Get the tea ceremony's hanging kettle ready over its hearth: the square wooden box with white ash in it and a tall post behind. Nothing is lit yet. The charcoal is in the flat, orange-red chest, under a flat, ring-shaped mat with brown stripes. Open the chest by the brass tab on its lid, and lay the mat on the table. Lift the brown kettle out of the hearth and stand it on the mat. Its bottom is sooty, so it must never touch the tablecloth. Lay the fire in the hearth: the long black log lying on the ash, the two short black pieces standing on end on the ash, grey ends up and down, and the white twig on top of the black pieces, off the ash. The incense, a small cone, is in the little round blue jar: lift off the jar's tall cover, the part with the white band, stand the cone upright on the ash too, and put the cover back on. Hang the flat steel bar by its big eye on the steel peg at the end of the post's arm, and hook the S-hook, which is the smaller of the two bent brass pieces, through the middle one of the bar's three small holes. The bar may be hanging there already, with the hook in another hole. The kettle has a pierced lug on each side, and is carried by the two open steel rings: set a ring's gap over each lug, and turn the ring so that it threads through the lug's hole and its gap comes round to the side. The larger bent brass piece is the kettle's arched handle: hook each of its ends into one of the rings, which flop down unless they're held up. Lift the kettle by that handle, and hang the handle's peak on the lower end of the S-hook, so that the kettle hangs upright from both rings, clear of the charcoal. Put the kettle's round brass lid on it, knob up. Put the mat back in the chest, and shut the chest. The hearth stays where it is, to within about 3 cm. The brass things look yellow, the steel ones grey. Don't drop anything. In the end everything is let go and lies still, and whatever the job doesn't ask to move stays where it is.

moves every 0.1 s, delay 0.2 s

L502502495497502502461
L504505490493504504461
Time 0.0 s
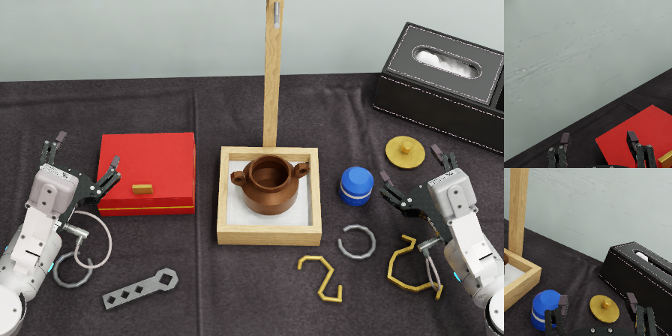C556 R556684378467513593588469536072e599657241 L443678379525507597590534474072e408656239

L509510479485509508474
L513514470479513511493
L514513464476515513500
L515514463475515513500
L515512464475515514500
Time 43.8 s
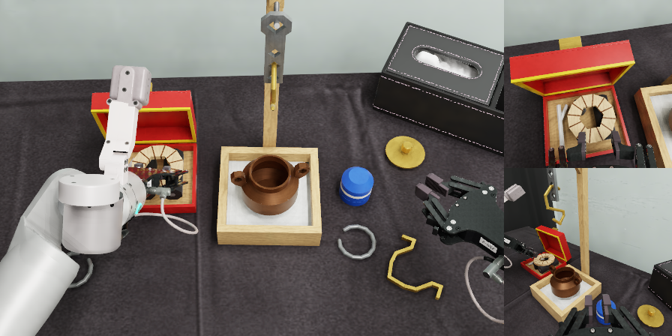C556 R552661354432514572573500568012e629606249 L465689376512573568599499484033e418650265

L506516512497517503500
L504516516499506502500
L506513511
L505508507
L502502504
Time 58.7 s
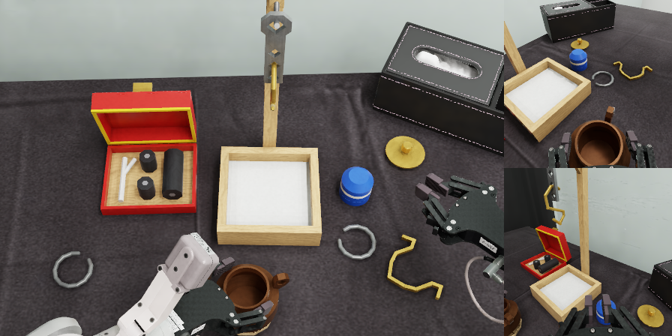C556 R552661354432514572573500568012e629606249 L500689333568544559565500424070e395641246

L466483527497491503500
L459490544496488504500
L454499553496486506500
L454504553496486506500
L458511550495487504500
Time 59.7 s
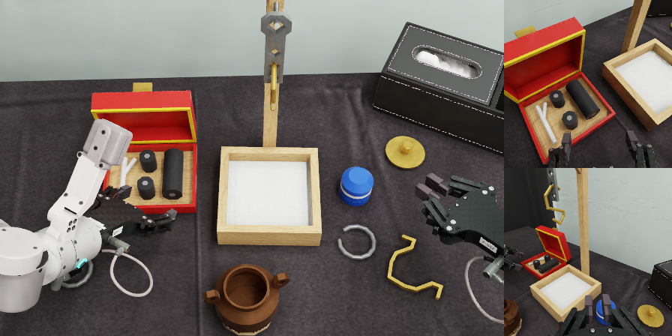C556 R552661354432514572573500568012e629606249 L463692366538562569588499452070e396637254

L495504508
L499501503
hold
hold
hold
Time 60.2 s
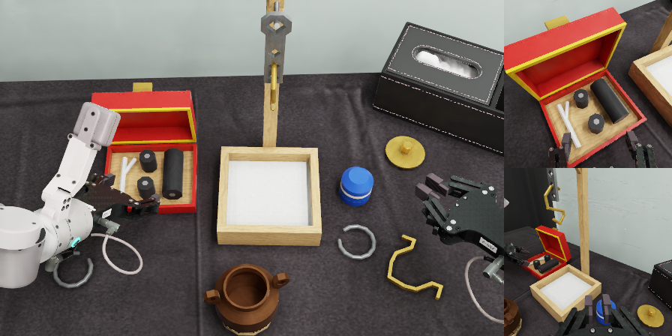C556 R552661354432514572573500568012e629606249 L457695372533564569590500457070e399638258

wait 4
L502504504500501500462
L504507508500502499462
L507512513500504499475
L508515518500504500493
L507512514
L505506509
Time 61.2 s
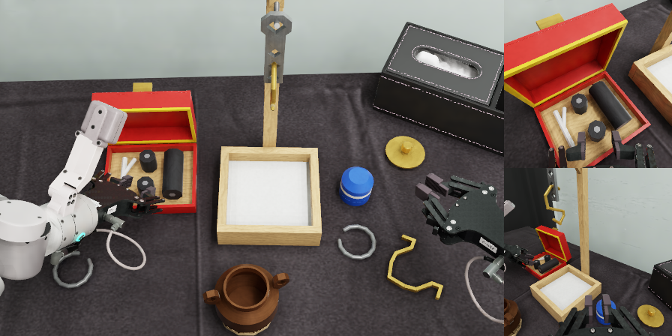C556 R552661354432514572573500568012e629606249 L459699376536564568589500453034e402639261

L502503504
L501500501
hold
hold
L501500500500500500467
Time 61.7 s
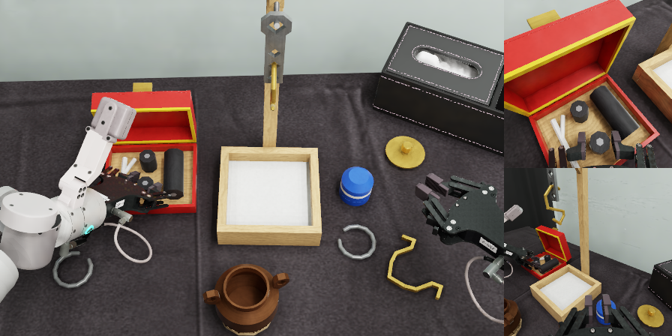C556 R552661354432514572573500568012e629606249 L460702379536564567588500453033e405640265

L501500500500500500467
L501500500500500500476
L500500500500500500476
L500500500500500500476
L500493500
L500487500
L509470502501504499490
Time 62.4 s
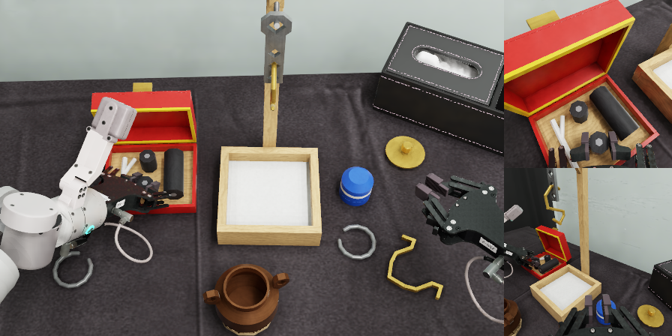C556 R552661354432514572573500568012e629606249 L461702379536565567588500453025e405640265

L518459503501507499490
L539462507501513500490
L554472509501519500490
L564484509501522500490
L563491511501522500490
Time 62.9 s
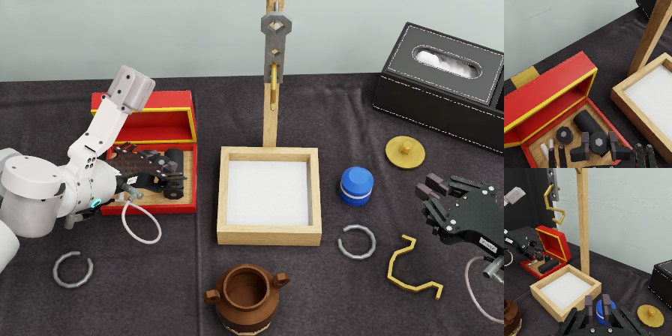C556 R552661354432514572573500568012e629606249 L472688380546565561580500440025e407636270

L552509509500518500490
L540522508500514500490
L519531503499507501490
L507529502
L500521501
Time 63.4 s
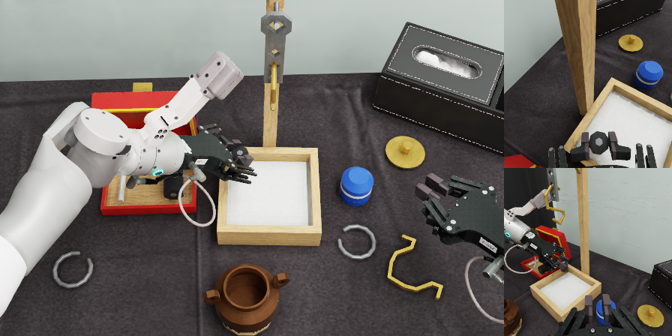C556 R552661354432514572573500568012e629606249 L498691385563564544557500418025e423632285

L500515498
L500506499
L500503499
hold
hold
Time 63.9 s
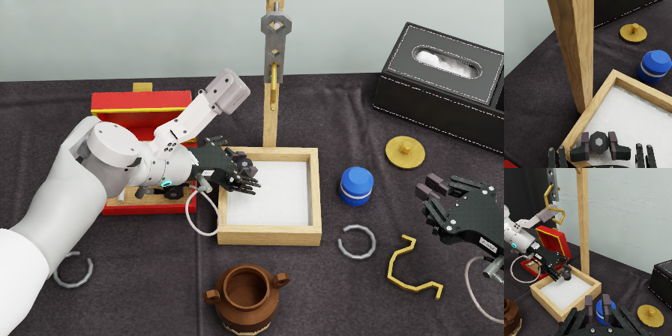C556 R552661354432514572573500568012e629606249 L499698385563565543556500417025e428634286

L500501499500500500514
L500501499500500500509
L500501499500500500507
hold
hold
hold
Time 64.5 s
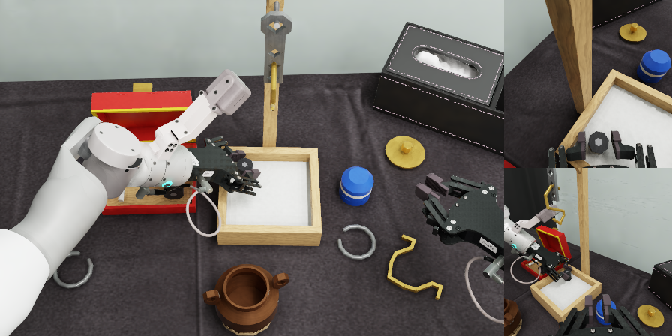C556 R552661354432514572573500568012e629606249 L499699385563565543556500417033e428634286

L496496499
L493492497
L486485494
L481480491500498500500
L463487498499489501500
L450496503498482502500
L442502505497478502500
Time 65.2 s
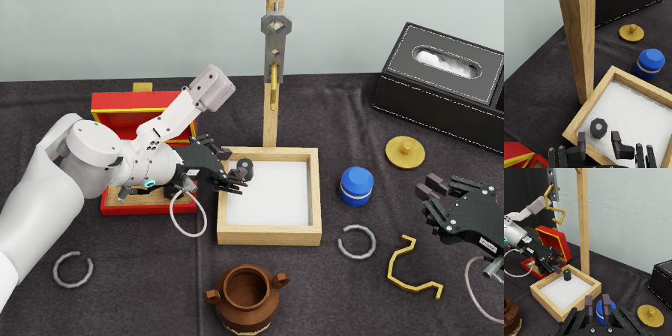C556 R552661354432514572573500568012e629606249 L492693382561565545560500420033e420633282

L442502505496477502500
L448502504496480502500
L454501504497483502500
L469501503499488501500
L481500502499492501500
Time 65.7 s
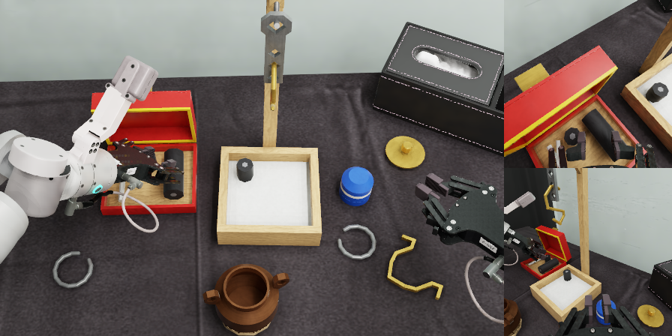C556 R552661354432514572573500568012e629606249 L464694384538571560585499447033e409635274

L493500500499497500500
L498499501
hold
hold
hold
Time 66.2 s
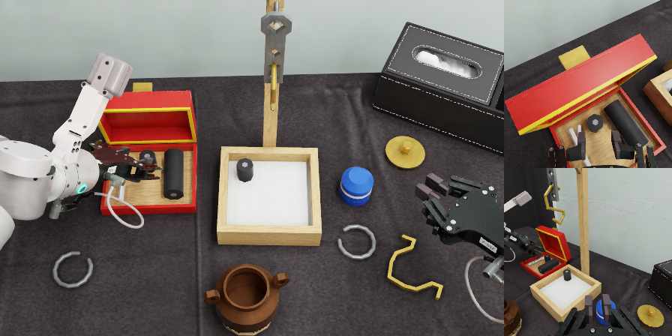C556 R552661354432514572573500568012e629606249 L457694385531572562590500456033e407636272

hold
L502504504
L504508508
L508514512
L509517515
L508513512
L506508508
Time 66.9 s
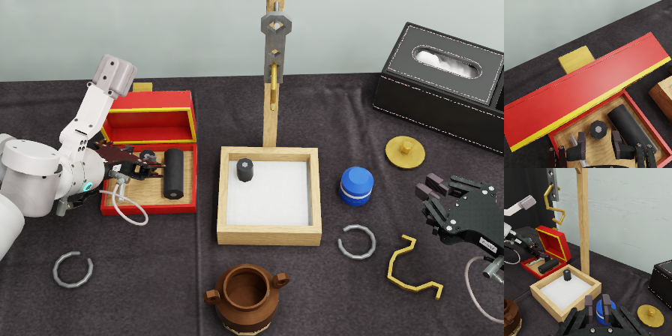C556 R552661354432514572573500568012e629606249 L458698389531571563590500456033e411636274

L503503504
L502501501
hold
hold
L502499500
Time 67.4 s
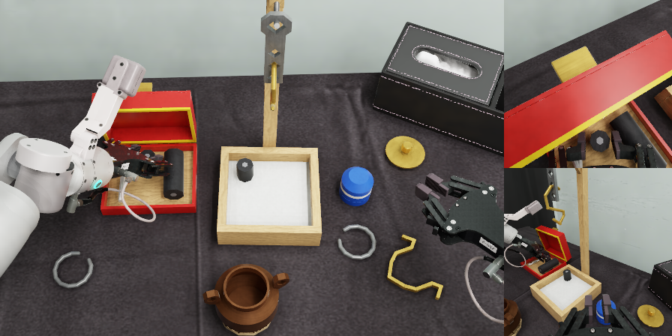C556 R552661354432514572573500568012e629606249 L459701391531572562590500456033e415637277

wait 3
L501499500500500500466
L501500500500500501466
L500500500500500501476
L501500500500500500476
L500500500500500500476
L500493500
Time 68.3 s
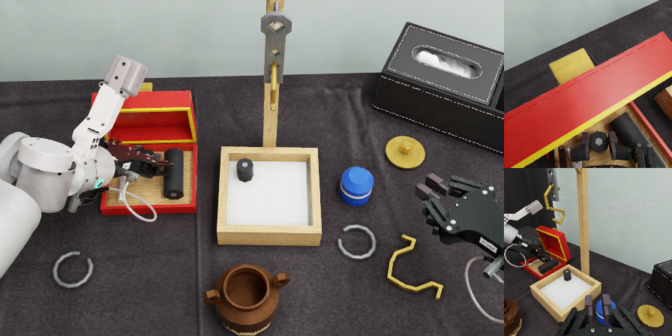C556 R552661354432514572573500568012e629606249 L460701391531572562590500456025e415636277

L500486500
L509470496500506500490
L519458490500511500490
L537463481501521500490
L550475473501529499490
L555489468501532500490
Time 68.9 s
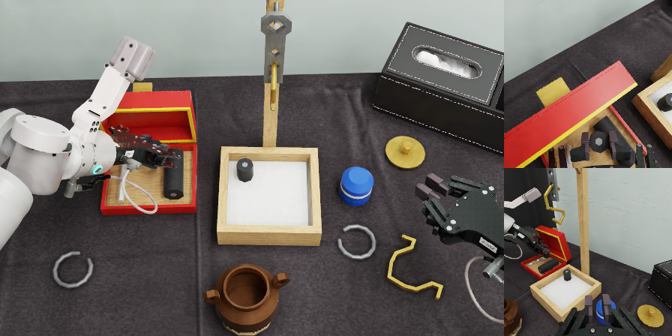C556 R552661354432514572573500568012e629606249 L467689388539572557583499445025e412632278

L555493469501532501490
L549509473500528501490
L540522479500523500490
L520531488499511500490
L507530496500503500490
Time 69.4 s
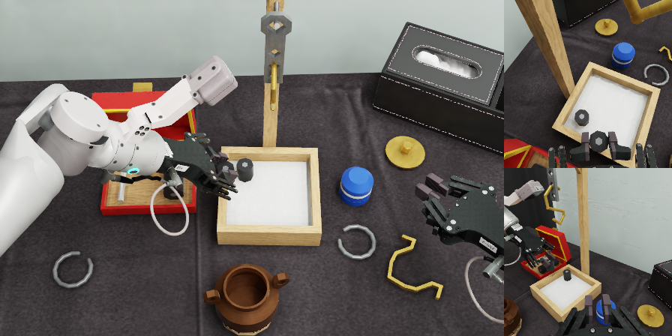C556 R552661354432514572573500568012e629606249 L494687373564571530542500409025e416626284

L500523499
L500516499
L500507500
L499504500
hold
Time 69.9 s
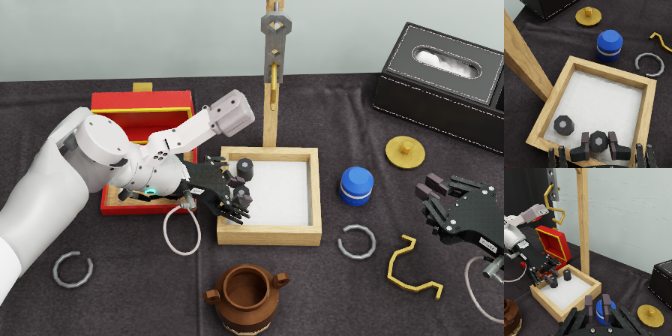C556 R552661354432514572573500568012e629606249 L498697371566571525536500407025e422629286

hold
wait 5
L500500500499500501514
L500500500499500501514
L500500500500500500512
hold
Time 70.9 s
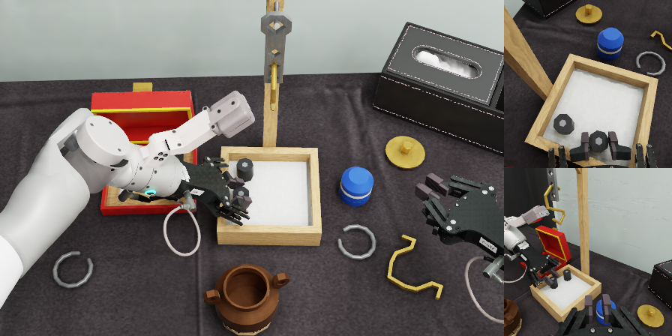C556 R552661354432514572573500568012e629606249 L498698371565572525536499407030e422630286

hold
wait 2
L497494499
L494491498
L486483497500497500500
L481477497501495500500
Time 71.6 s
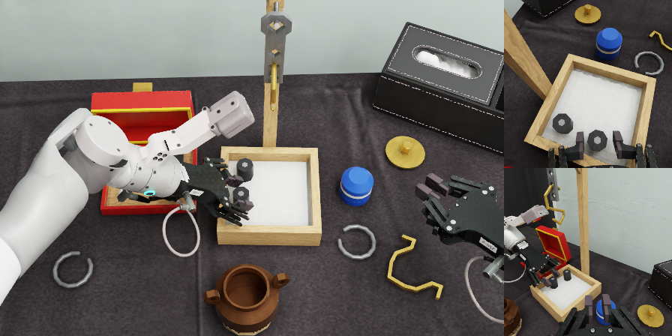C556 R552661354432514572573500568012e629606249 L497697371565571525536500407037e420630285

L479480501503483498500
L479486504504473497500
L480494499504470497500
L481496500504469496500
L483503499504470496500
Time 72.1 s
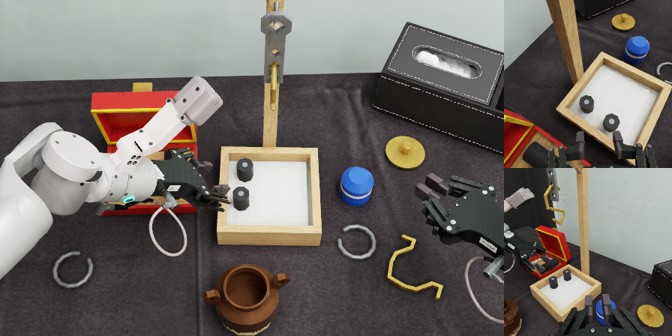C556 R552661354432514572573500568012e629606249 L487688373555568548563503422037e409632276

L483508500504469496500
L485514500503469495500
L486518500503469495500
L487519500503472496500
L490519499503475496500e534529485
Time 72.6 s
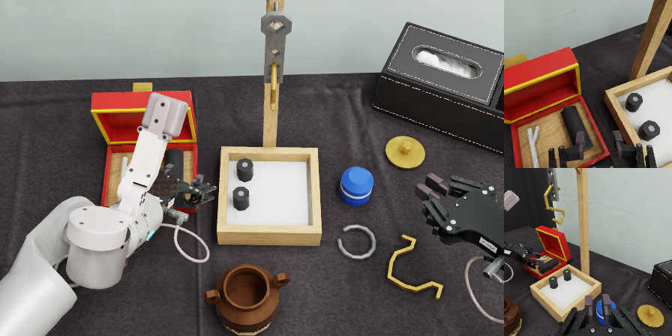C556 R552661354432514572573500568012e629606249 L475690375521560577596504472037e412647263

L492515500501483497500e526520490
L497512499500490497500
L497504501500495499500
L500502499
hold
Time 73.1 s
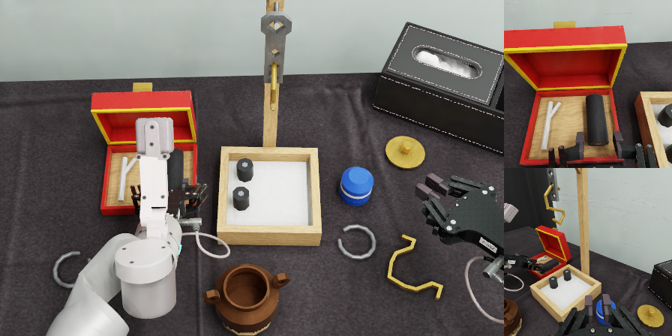C556 R552661354432514572573500568012e629606249 L470697375497556583600500504037e423658258

hold
hold
L501503505
L501507510
L501510517501499500500
L501513521
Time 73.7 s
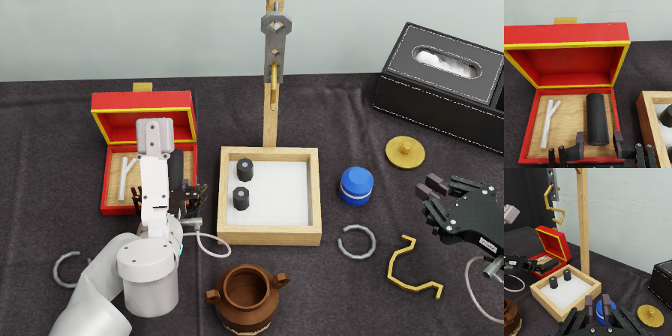C556 R552661354432514572573500568012e629606249 L470698376496556582600499505037e425658259

L501511516
L500506511
L501502505
L501500502
hold
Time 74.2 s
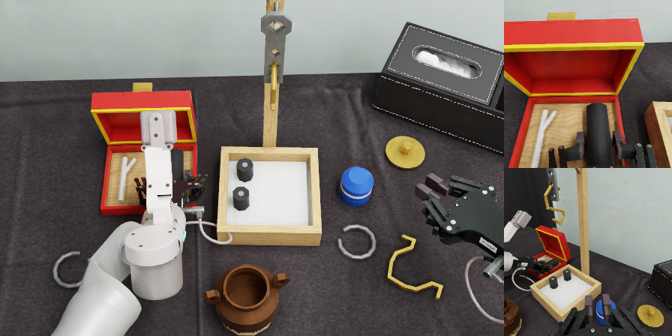C556 R552661354432514572573500568012e629606249 L469703383495556583600499506037e429657263

hold
hold
L501500501500499500462
L501500501500499500462
L501499500500500500471
L499499500500500500471
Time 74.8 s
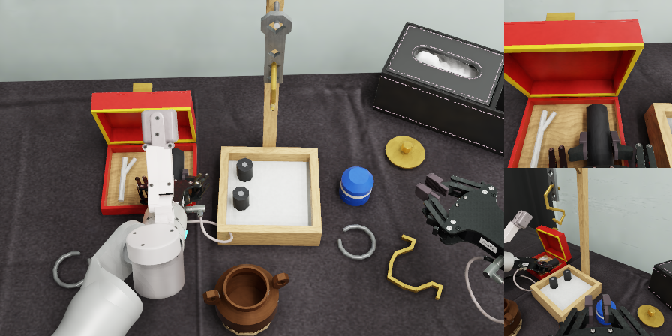C556 R552661354432514572573500568012e629606249 L470703384495556583600499506029e429657264

L499499500500500500471
L499494500
L499489500
L508479494
L516472488500498500490
L533472478500498499490
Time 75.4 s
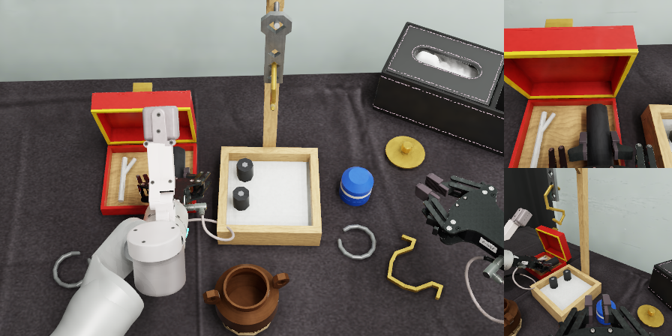C556 R552661354432514572573500568012e629606249 L470700383495556583600500507030e430657264

L544476471501498499490
L555485474500498499490
L559491481500498499490
L561499493500498499490
L560506503500498499490
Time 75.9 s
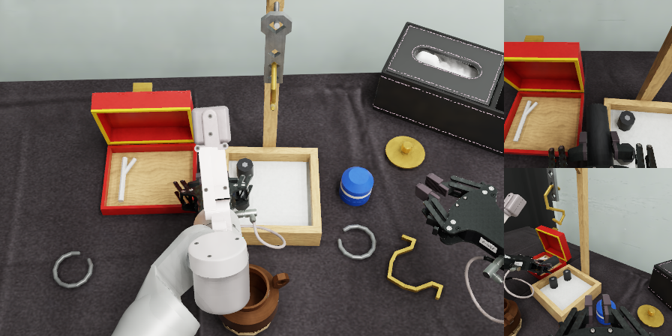C556 R552661354432514572573500568012e629606249 L489689373490556582599500512030e440660263

L550512507499498500490
L541514507
L522518504
L508521501
L499518500e497495507
